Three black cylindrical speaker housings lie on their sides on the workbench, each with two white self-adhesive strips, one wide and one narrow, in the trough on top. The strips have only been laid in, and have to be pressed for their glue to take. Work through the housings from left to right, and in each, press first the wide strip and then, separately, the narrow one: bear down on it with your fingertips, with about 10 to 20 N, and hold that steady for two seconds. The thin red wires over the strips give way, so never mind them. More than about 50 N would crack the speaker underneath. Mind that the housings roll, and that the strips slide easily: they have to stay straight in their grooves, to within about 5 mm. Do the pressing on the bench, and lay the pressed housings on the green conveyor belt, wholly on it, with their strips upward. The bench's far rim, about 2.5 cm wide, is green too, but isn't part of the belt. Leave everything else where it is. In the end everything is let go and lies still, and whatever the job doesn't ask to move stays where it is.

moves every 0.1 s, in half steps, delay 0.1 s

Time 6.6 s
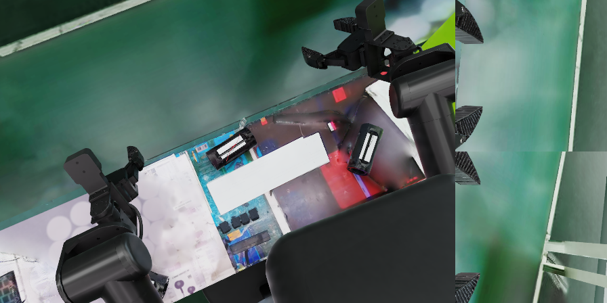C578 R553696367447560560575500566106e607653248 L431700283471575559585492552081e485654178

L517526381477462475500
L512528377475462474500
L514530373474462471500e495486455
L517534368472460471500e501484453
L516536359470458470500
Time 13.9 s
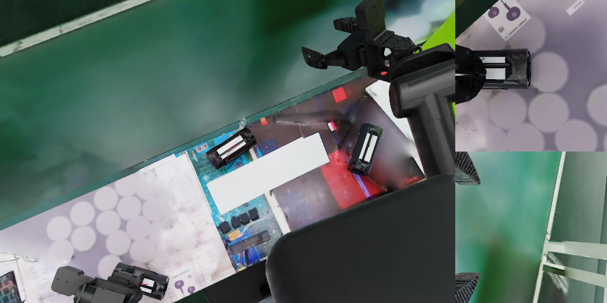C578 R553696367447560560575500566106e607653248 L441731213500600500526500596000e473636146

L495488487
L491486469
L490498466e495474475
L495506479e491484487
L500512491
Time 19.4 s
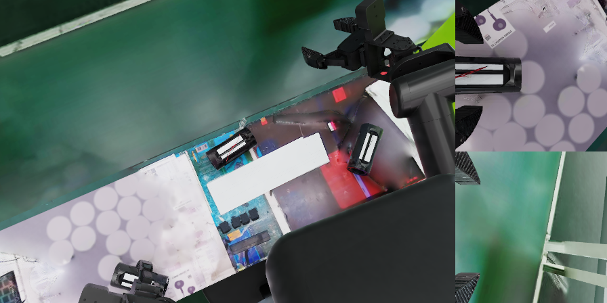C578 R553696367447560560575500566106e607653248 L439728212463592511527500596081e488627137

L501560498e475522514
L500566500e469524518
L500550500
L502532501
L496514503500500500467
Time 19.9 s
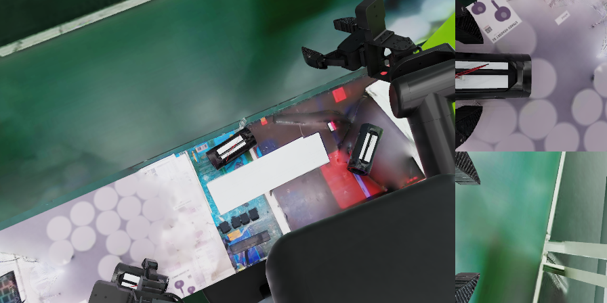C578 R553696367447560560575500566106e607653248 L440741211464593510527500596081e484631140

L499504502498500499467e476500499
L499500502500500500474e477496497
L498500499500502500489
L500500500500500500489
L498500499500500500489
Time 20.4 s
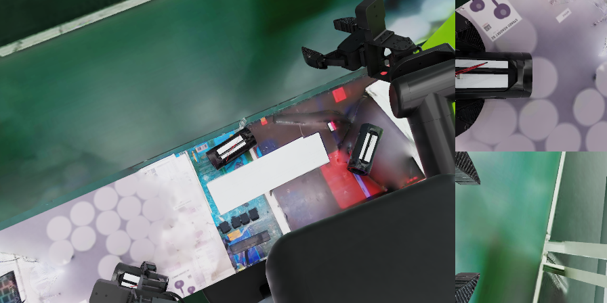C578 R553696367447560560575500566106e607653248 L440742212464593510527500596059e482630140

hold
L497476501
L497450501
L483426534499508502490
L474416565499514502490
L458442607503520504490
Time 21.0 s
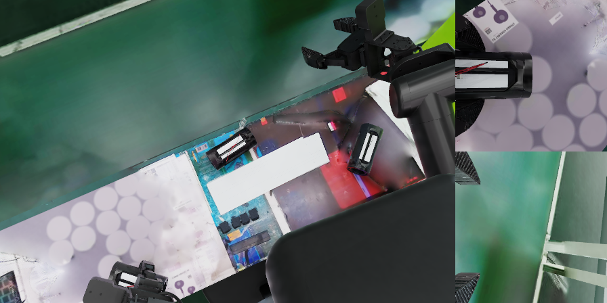C578 R553696367447560560575500566106e607653248 L439730217466593510531501595059e477630141

L451476625503524504490
L450492632504528502490
L452496633504532502490
L451496630501532503490
L452496633501534503490
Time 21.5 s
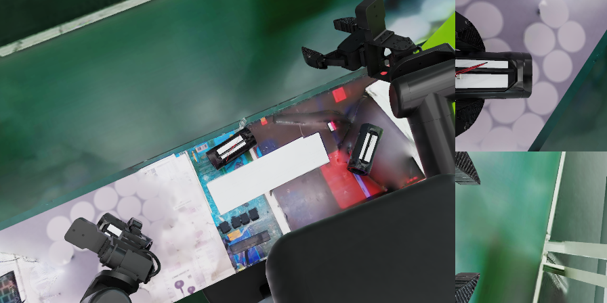C578 R553696367447560560575500566106e607653248 L429728247470593519555500584059e459640158

L450494632504534502490
L451494630502534501490e440518613
L452494628501534503490e445510620
L452492633504532502490
L451492630501530503490
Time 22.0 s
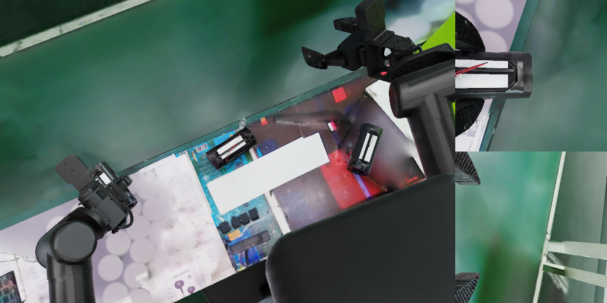C578 R553696367447560560575500566106e607653248 L420728279478593529578499562059e443643186

L448492628501528503490
L453498631502526501490
L456506625501524503490
L465528592501516503490
L476548562499510502490
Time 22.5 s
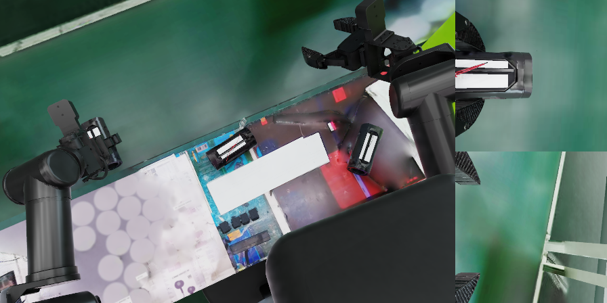C578 R553696367447560560575500566106e607653248 L409731309484592535590499544059e436638215

L489552522
L494534508
L494514504
L496502503
L496494507
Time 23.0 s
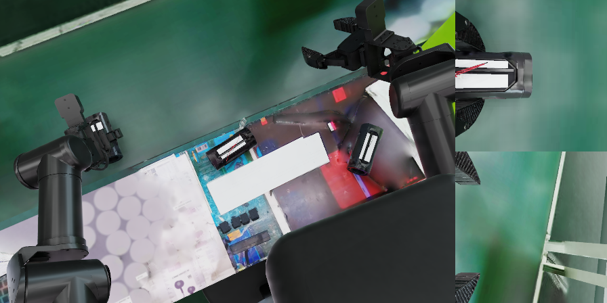C578 R553696367447560560575500566106e607653248 L408740311485593533591500541059e438636226

L497494505
L497496505
L497496505
L496496503
L497494505
L497496505
L496496503
L498496504
L497496505
L496496503
L496496503
L497496505
L496496503
L496496503
L498496504
L496496503
L496496503
L496496503
L496496503
L496496503
L496496503
L496498503
L496508503
L497520501
L504522500
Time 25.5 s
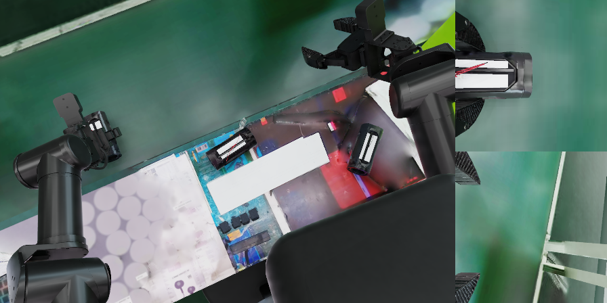C578 R553696367447560560575500566106e607653248 L407741312484593534591500542059e439635227

L504518500
L502510501
L502506501
L501504503
L503504504
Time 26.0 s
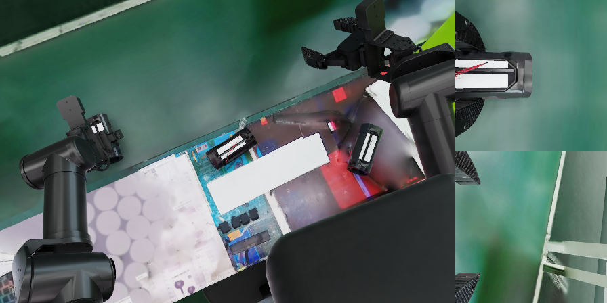C578 R553696367447560560575500566106e607653248 L407744311484593534591500542059e440636229

L504504502
L504504500
L504504500
L504504500
L504504500
L504504500
L504504500
L505504498
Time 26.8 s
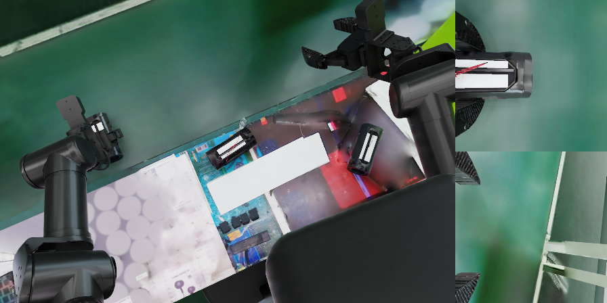C578 R553696367447560560575500566106e607653248 L407744312484593534591500542059e441635229

L505504498
L505504498
L505504498
L505504498
L505504498
L504504497
L504504497
L504504497500500500523
L504502497500500500523
L503502499500500500518
L498500499500500500507
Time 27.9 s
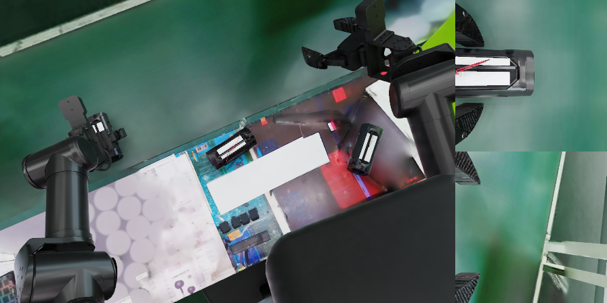C578 R553696367447560560575500566106e607652248 L408744312484593534591500542080e441636229

hold
hold
hold
R486506484499490493476 L498480499
R472512466498480486476 L498458499
R448522438495466473479 L496420498
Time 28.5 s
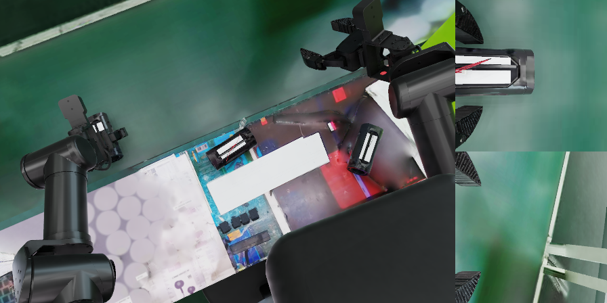C578 R551697364446563556570497571093e610651251 L408741312484593534591500541081e439636225

R433530420495456466489 L500394496
R421530412495450464500 L515396474
R422530414494450463500e532474576 L531412451
R420528414494450463500e515474592 L538444436
R421526416495450464500 L532458444
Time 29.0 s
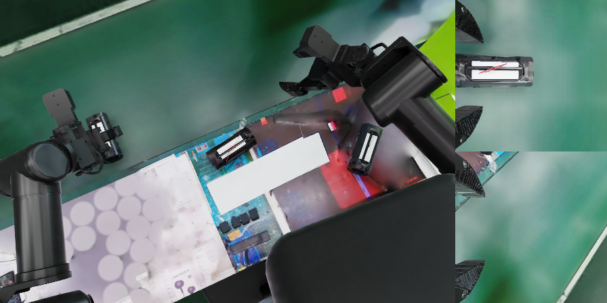C578 R534705343453583530533484593082e616646265 L414718303484593534591500542081e434637210

R422526414495450464500 L522474460
R423526417495450464500 L512484472
R425528418495450464500 L504492487
R425526421498450463500 L498498495
R425526421498450463500 L496498498
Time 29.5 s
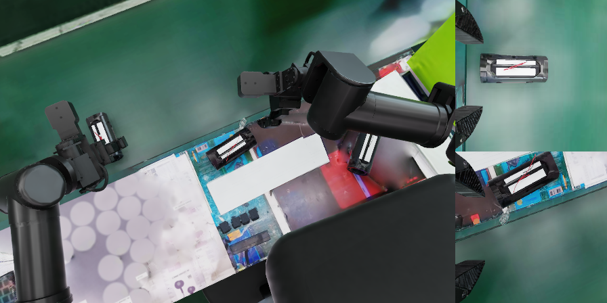C578 R515713320474596508485488598082e602640287 L418715297485593534591500541081e434639202

R426526423497450465500
R439522439498456468500
R451518451500464473500
R466512470501476480500e426488506
R477510480502484487500
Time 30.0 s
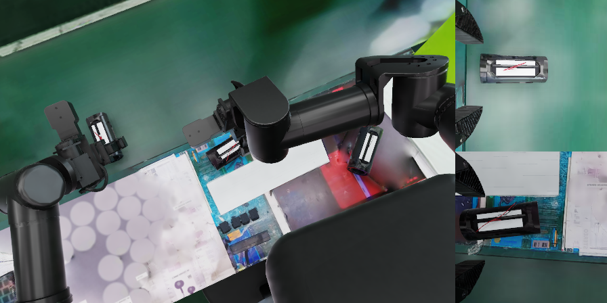C578 R501718304498600500450499587082e578635299 L418714297484593534591500542081e434639202

R491508491501492494500
R496502498
hold
hold
hold
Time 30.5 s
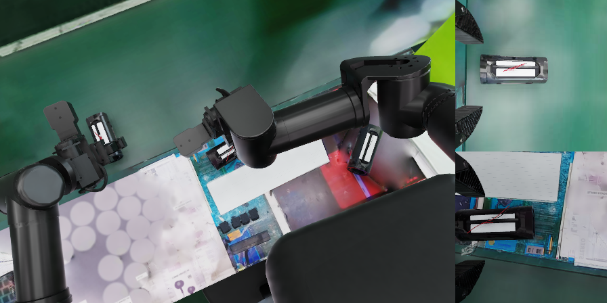C578 R500719303500600500448500585082e572635298 L417714297484593534591500542081e434639202

hold
R499510497500500500460
R499522497500498500460
R502534496500496500460
R502536496500496500460
R503538495498498499460
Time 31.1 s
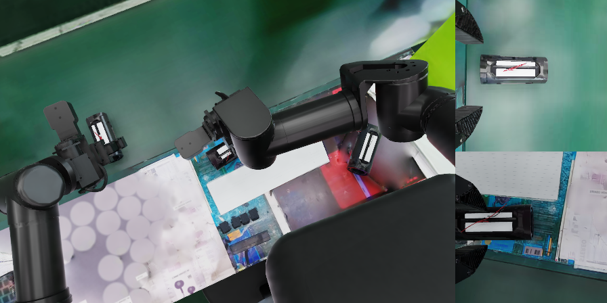C578 R500725303500600501445499584034e572636297 L417714297484593534591500542081e434639202

R502536496498498499467
R504528497500500500483
R502520496
R499514497
R500510500
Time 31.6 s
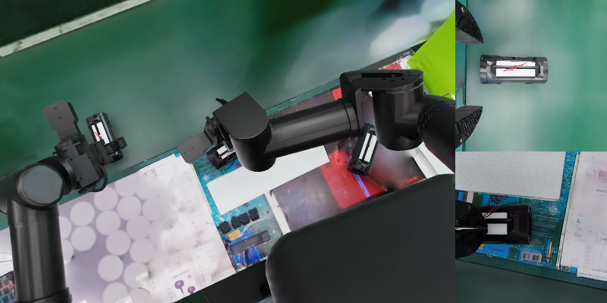C578 R500731302500600500445500583000e572639294 L417714297484593534591500542081e434639202

R504508497
R507510495
R511510492
R512512490
R512512490
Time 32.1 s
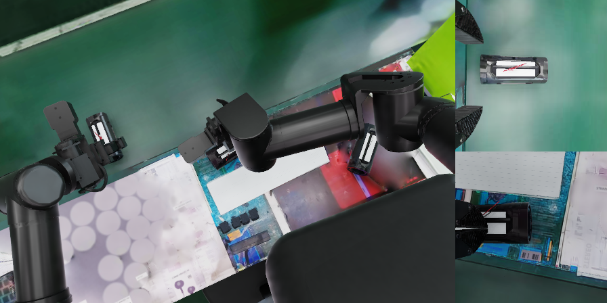C578 R499731303499600501445499583000e572639294 L417714297484593534591500542081e434639202

R512512490
R512510490
R512510490
R512512490
R512512490
R512510490
R512510490
R512512490
R512512490
R512512490
R512512490
R512512490
R512512490
R512512490
R512512490
R512512490
R512510490
R512510490
R512512490
R512512490
R513512491
R513512491
R512512490
R512512490
R513512491
R513512491
R512510490
R512512490
R504502497
R495492502
R506488487
R520486474
R521498475
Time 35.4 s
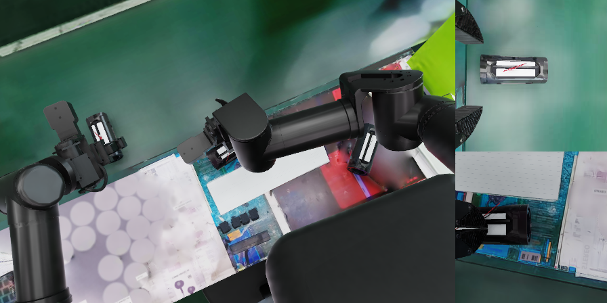C578 R501729301500600501445499584000e572639294 L417714297484593534591500542081e434639202

R513510482
R505512494
R503512499
R504510500
R505508498
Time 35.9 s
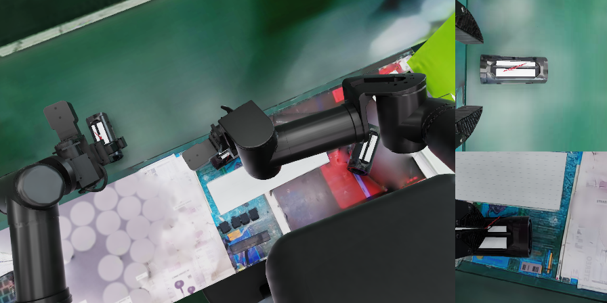C578 R502731299500600500445500583000e575640293 L417714297484593534591500542081e434639202

R507508499
R510508498
R510508498
R510508498
R510508498
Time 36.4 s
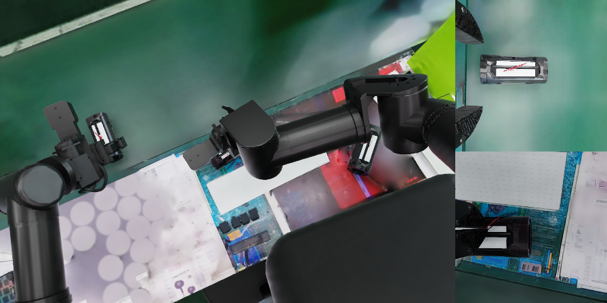C578 R502731298500600500445500583000e577640293 L417714297484593534591500542081e434639202

R509508500
R509508500
R510508498
R510508498
R509508500
R510508498
R510508498
R510508498
R510508498
R510508498
R509508500
R510508498
R510508498
R510508498
R510508498
R510508498
R510508498
R510508498
R510508498
R510508498
R510508498
R510508498
R510508498
R510508498
R510508498
R510508498
R503500499
R496492500
R495490502494500508540
R492488507488500521540
R496488512477502533540
R493486510470502543540
R501488516479504534540
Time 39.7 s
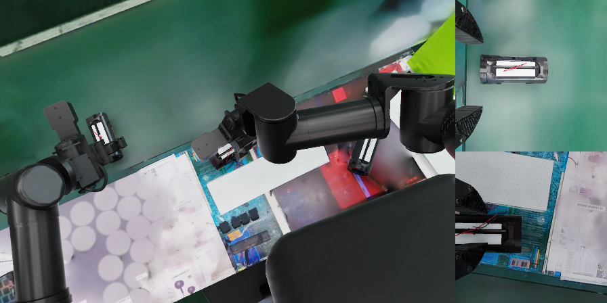C578 R499728299478596484443500582048e587640293 L417714297484593534591500542081e434639202

R504492515488504521533
R499496502493500510519
R503502504499502502508
hold
hold
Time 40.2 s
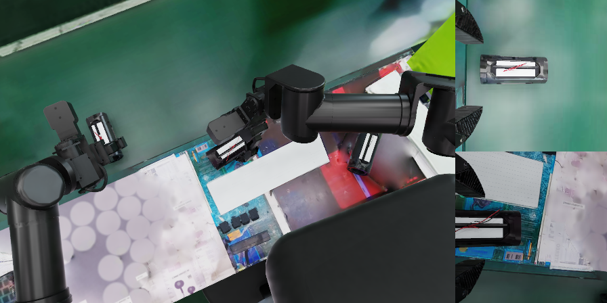C578 R500727300469593479445500583081e595640292 L417714297484593534591500542081e434639202

hold
hold
R501522503
R501544503
R504562500
R504570496
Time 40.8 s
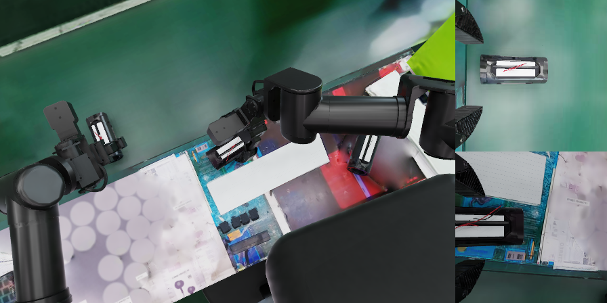C578 R499734301468593480445499583081e594642291 L417714297484593534591500542081e434639202

R504554496
R504536496
R501516498498500499467
R504506497498498499467
R501500498500498500473
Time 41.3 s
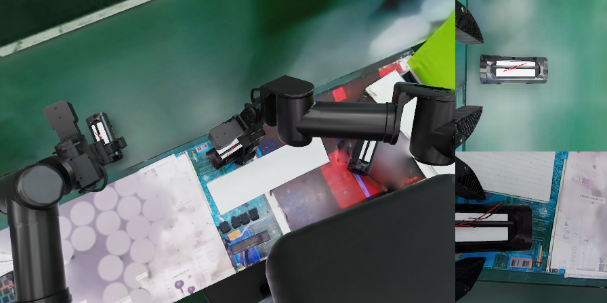C578 R500742300469593479445500583059e591643289 L417714297484593534591500542081e434639202

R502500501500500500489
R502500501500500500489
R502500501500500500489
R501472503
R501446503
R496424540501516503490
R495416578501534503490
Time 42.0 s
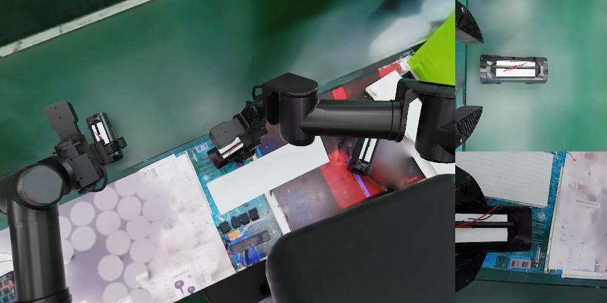C578 R500734302468593480448501586058e593642290 L417714297484593534591500542081e434639202

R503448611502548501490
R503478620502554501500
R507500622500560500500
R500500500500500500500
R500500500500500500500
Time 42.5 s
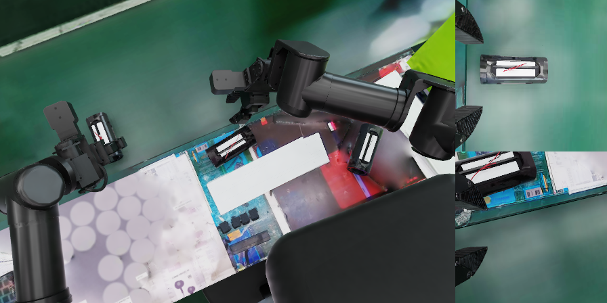C578 R501727325463593493480499598048e592642291 L417714297484593534591500542081e434639202

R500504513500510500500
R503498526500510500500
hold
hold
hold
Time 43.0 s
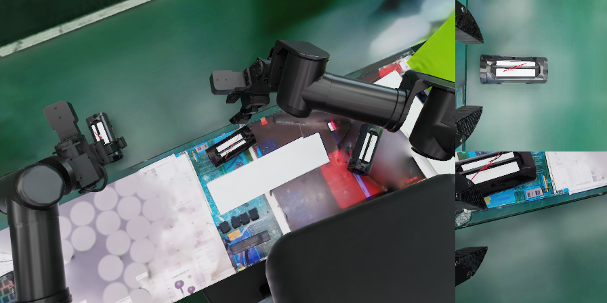C578 R501727326463593495484499599048e592641291 L417714297484593534591500542081e434639202

hold
R500490487500492500540
R498482472500482500540
R494484439500468500539
R493490410500456500521
R494498408500458500509
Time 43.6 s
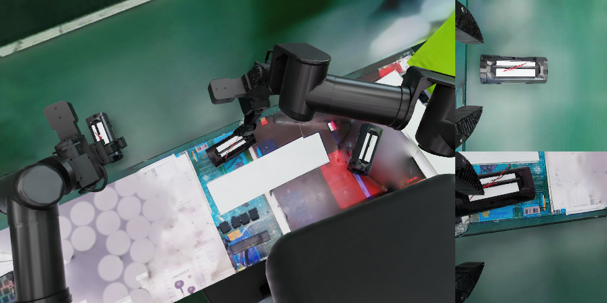C578 R500724315465593486464500593093e594640292 L417714297484593534591500542081e434639202

R495500424500466500500
R498500450500478500500
R498500468500486500500
R502500487500492500500
R500500496
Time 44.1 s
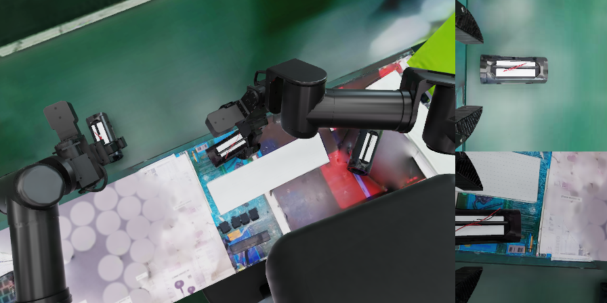C578 R499724302468592479447501585095e596640293 L417714297484593534591500542081e434639202

hold
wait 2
R501524498500500500491
R502548496500500500491
R506566492501500498493
R505572494
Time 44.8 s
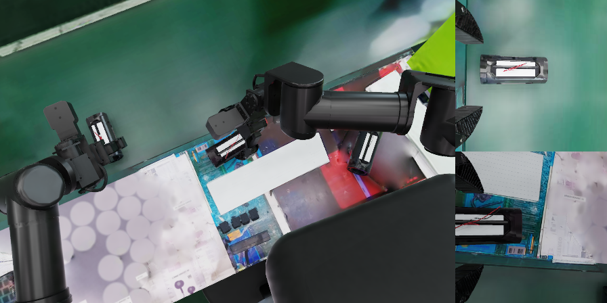C578 R499732303468593480447499585087e594641292 L417714297484593534591500542081e434639202

R504556496
R504538496
R502518496498502499461
R502506496498500499461
R501500498500500500467
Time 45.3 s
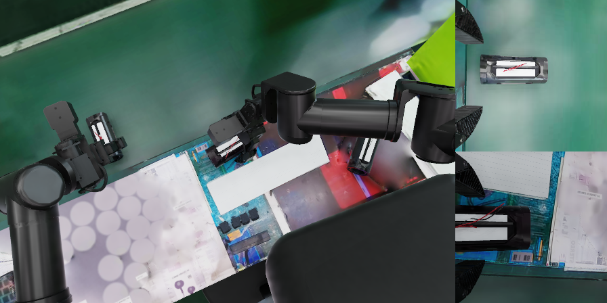C578 R500740302468593480447500585063e592643290 L417714297484593534591500542081e434639202

R498500499500500500485
R498500499500500500489
R500500500500500500489
R499472502500500500489
R499446502
R497432547501522503490
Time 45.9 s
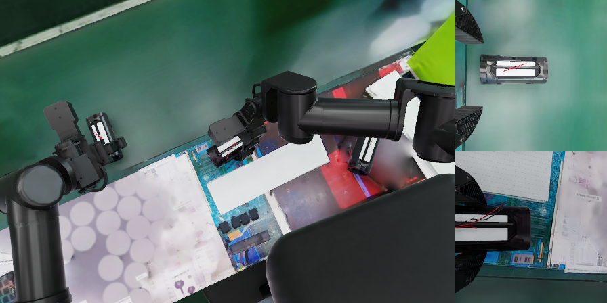C578 R500735302470593479447502585059e592642290 L417714297484593534591500542081e434639202

R498434590501544503490
R504462614502560501490
R501486610501566503490
R503500602499568502490
R506502601499570502490
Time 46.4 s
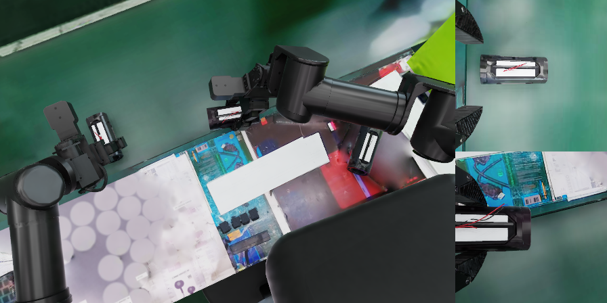C578 R501728328463593499496500600059e589643289 L417714297484593534591500542081e434639202

R504504605499568502490
R505508607497566501490
R504526591497552501490
R501538574499538502490
R502542537499520502490
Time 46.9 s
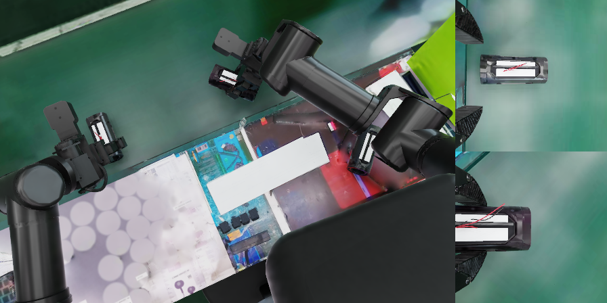C578 R503733352467593517545500589059e576645287 L417714297484593534591500542081e434639202

R501534512499506502490
R499518502e498492513
R498504504e503492513
R500496509
R498496504
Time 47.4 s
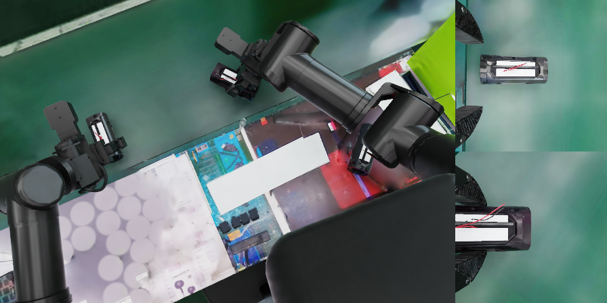C578 R503738353467593517547501588059e572643288 L417714297484593534591500542081e434639202

hold
hold
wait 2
R501502503
R501506503
R499506502
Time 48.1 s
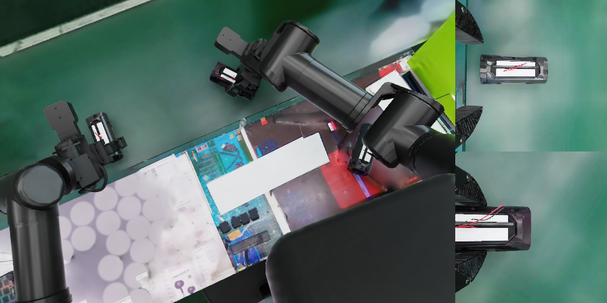C578 R503738354467593517547500588059e572643288 L417714297484593534591500542081e434639202

R496504500
R495502502
R496504503e504490515
R496504503e505488518
R503502508
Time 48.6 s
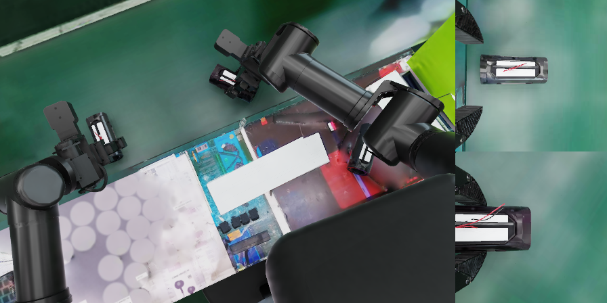C578 R503740353467593517547501588059e572642289 L417714297484593534591500542081e434639202

R500504504
R497504501
R497504501
R495504502
R496504503e498490513
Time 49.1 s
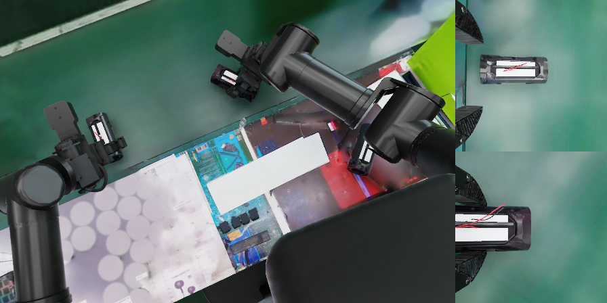C578 R503742353467593517547500588059e572642290 L417714297484593534591500542081e434639202

R495502502e500490513
R501502507
R500504504
R497504501
R496504500
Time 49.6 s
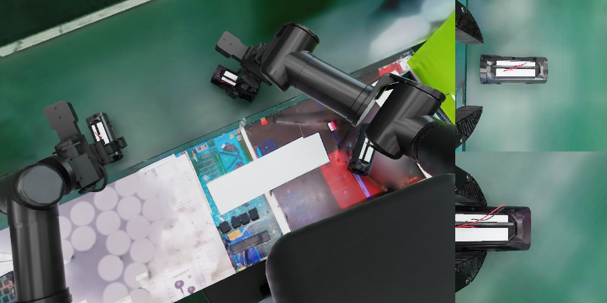C578 R503743354467593517547500588059e572641291 L417714297484593534591500542081e434639202

R500500500
R500500500
hold
hold
hold
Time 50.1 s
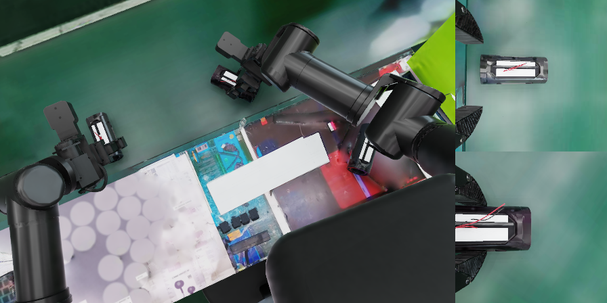C578 R503743354467593518547500588059e572641291 L417714297484593534591500542081e434639202

R500500500500500500523
R500498500500500500523
R500498500500500500519
R500500500500500500508
hold
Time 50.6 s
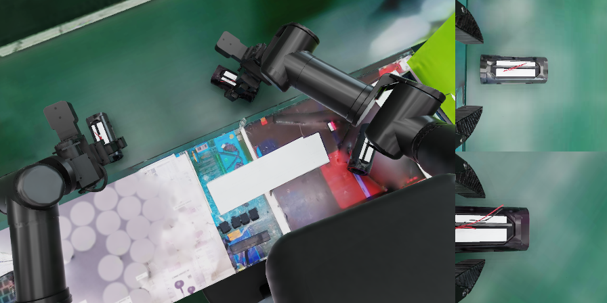C578 R503743354466593518547500588081e573641291 L417714297484593534591500542081e434639202

hold
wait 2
R502476501
R502450501
R502410501501494498500
R504384496501488498500
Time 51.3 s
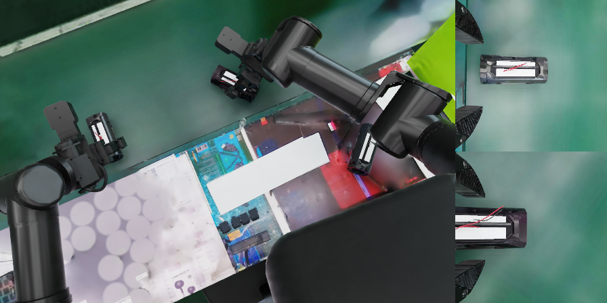C578 R504733353468593516546500589081e579640293 L417714297484593534591500542081e434639202

R534396481504476496500
R570424463506464492500
R599470444504456488500
R607498437504452487500
R611510434505450485500
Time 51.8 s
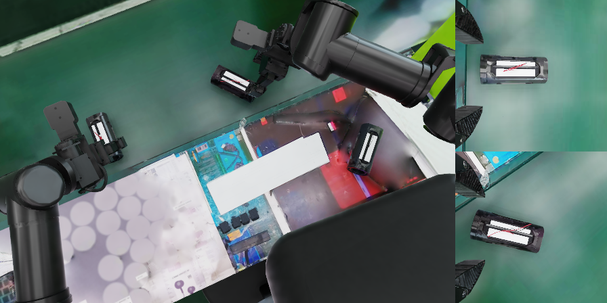C578 R521717344469595510516495599081e602633297 L417714297484593534591500542081e434639202

R609508433504448484500
R607506437504446484500
R605504441505444485500
R604504440505444485500
R604504438504446484500
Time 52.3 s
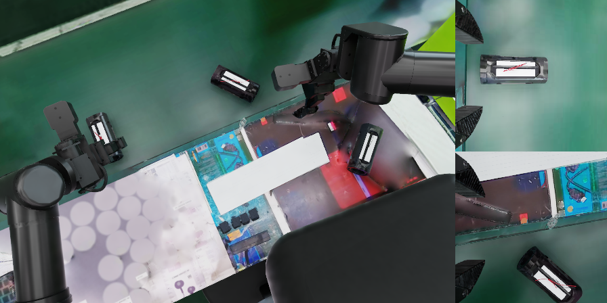C578 R547718329479598502466491594081e626617297 L417714297484593534591500542081e434639202

R604504438503446486500
R606504439503446486500
R609504438504450484500
R608504435503452486500
R611506430500454487500
